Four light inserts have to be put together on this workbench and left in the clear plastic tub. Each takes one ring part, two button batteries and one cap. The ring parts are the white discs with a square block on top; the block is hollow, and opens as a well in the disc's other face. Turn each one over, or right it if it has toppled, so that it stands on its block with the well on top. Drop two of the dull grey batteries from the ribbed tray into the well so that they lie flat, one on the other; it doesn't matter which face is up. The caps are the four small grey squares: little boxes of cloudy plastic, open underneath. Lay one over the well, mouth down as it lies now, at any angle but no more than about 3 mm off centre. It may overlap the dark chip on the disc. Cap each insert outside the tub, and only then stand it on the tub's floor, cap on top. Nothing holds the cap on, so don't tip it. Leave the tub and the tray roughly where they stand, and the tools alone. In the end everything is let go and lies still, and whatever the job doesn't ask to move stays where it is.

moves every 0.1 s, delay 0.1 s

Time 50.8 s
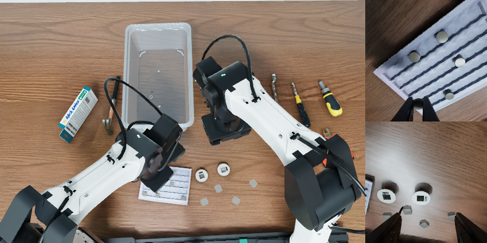C570 R522707317503599486595502531048 L477719294499600498572499430010

R514508575512491503500 L556493506501496499500
R513504576513490505500 L558494506501495498500
R513503576513491505500 L558495505501495498500
R513504575512491505500 L556497504501495498500
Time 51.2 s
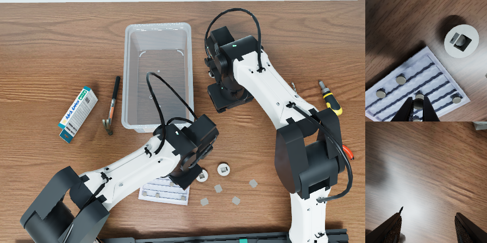C570 R525712342499600498593501537048 L494718295498600498571500430010

R512507569512491504500 L548503503501496498500
R511511565511492504500 L540508503501496498500
R507513540507494503500 L525509502501497498500
R504515520504496503500 L516508502501497498500
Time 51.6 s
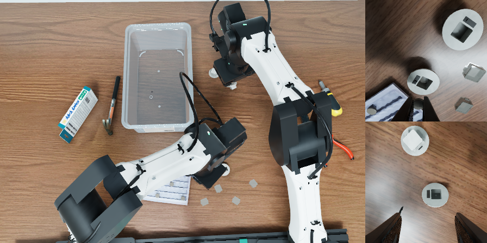C570 R529717364496599510590500543048 L506722295497600497573500431010

R503508507502497501500 L513502503502498497500
R505504501 L512500503502499497500
R507509493497499499500 L503503499500501499500
R508514488494500498500 L494508495498502502500
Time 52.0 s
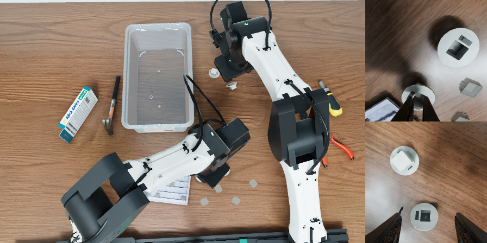C570 R529720367495599513589499545048 L509724297499600499574500432010

R504511489495502499500 L494508494498502502500
R500506492497503500500 L497505495498502502500
R501505493497503500500 L501502498
R502503496498503500500 L502501498
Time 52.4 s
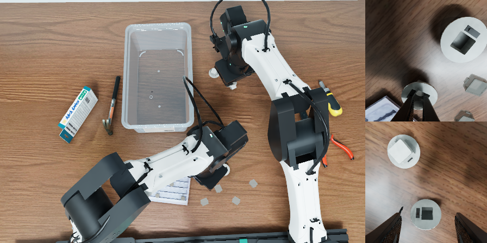C570 R530722365496599510589499545048 L507725295497600498573500431010

R502502497498503500500 L502501498
R502502497 L502500498
R502502497 L502500498
R502502497 L502500498
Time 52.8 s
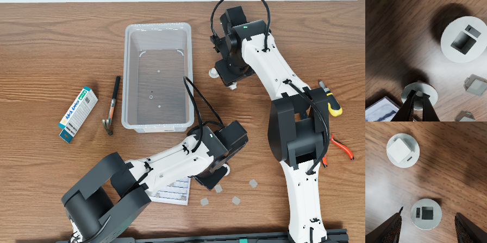C570 R530722365496599510590500544048 L507725295497600498573500431010

R502502497 L502500498
R501502498 L502500498
R501502499 L502500499
L502500500
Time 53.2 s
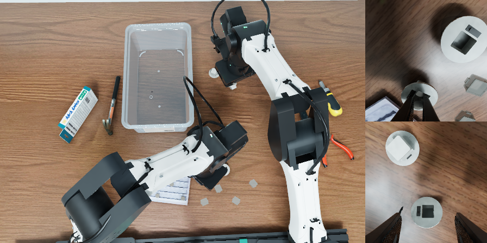C570 R530723365496600509590500543048 L507725295497600498573500431010

L503499500
L503499501
L503499501
R500507500 L503499500
R500514499 L503499500
R500518498 L503499500
R500518496 L503499500
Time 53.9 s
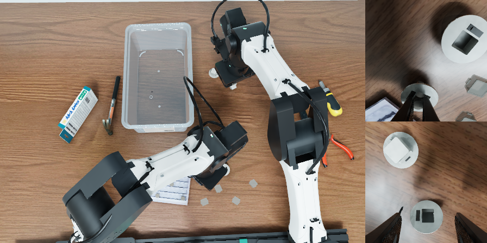C570 R530725365496599509590500543048 L507726295497600497572501431010

R500512497 L503499500
R500506498 L503499500
R500503499 L503499500
R499502499 L503499500
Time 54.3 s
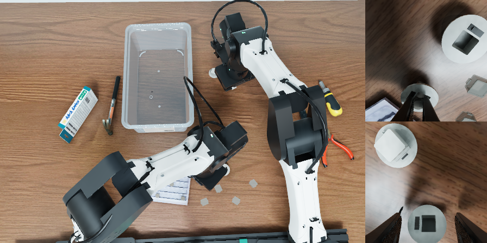C570 R530728364496600508591500542048 L507726295496600497572501431010

R499502500 L503499500
R499502500 L503499500
L502499500
R499502500 L503498500
L503498500
L503498500
R500502499 L503498500
L503498500
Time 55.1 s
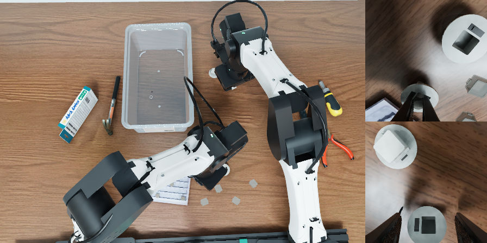C570 R530728364496600508591500542048 L507726295496600497572501431010

L503498500
L503498500
L503498500
L504493500502498497500
L506489500504497497500
L503494499502499498500
L500498500500500499500
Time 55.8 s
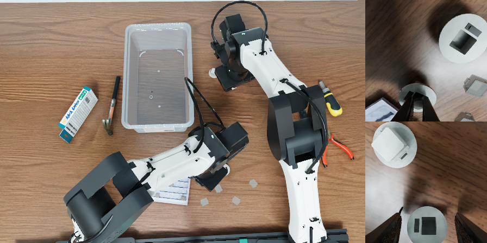C570 R530729364496600508591500542048 L507726294496600497572501431010

L499498502
L499498502
L499498502
L500498502
L500498502
L500498502
L499498502
L500498502
L500498501
L500498501
L500498502
L500498502
L500498501
L500499502
L499499504500499499500
L499499504
L500499503
L500499504
L499499504
L499499504
L499499504
L499499504
L499499504
L500499503
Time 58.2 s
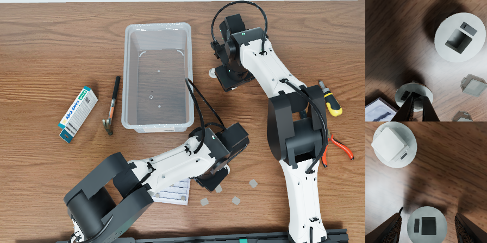C570 R530729364496600508591500542048 L507726294497600496572500431010

L500499502
L501499502
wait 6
R499499500500500500478 L505492504502498498510
R499499500500500500478 L508484506503496496510
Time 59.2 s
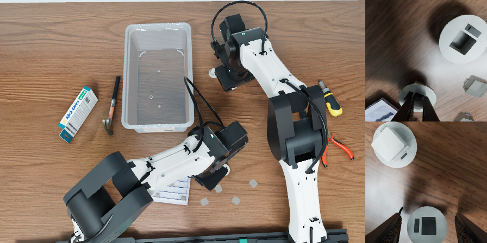C570 R530729364496600508591500542043 L507726295497600497573500431012

R500498500500500500488 L501470505504494497506
R500497500500500500495 L493457502504492497500
R498473502504501501495 L464467492503483498500
R496449504508502501495 L439483484503474498500
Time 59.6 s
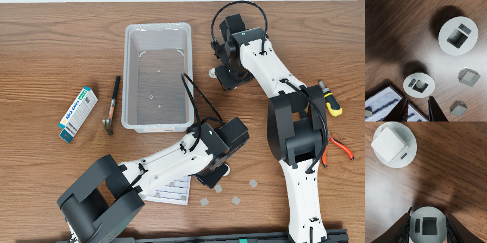C570 R530729364496600508591500542032 L507719296499600498575499434019

R494453476521511503505 L418502474500469502500
R492462450534520505500 L418510472499467502500
R493475422536528506500 L428513476501469501500
R495489417535533507500 L435515479501471501500
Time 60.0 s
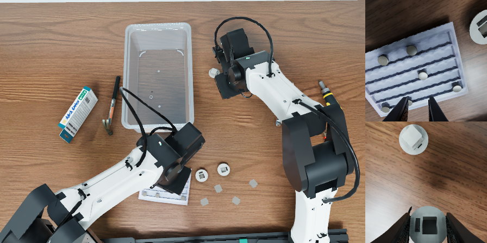C570 R528719355493593535594494534032 L483717289501600499591499459019

R501498422534537507500 L459520485500481501500
R507501425534540507500 L480524489499489501500
R512503435535539506500 L492518492499495501500
R516505443537539505500 L491512490497497503500
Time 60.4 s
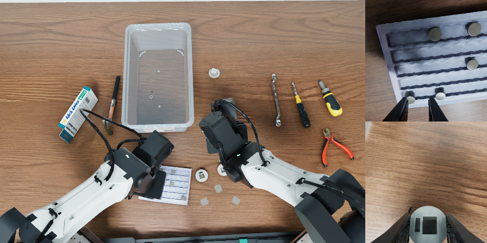C570 R521720326499574568600494508032 L473722287504600502597497477019

R520508468528532503500 L490512489496497504500
R520511491519524503500 L490514488494498505500
R517503504513517503500 L490513489495500505500
R512500504507510501500 L491510490496502504500
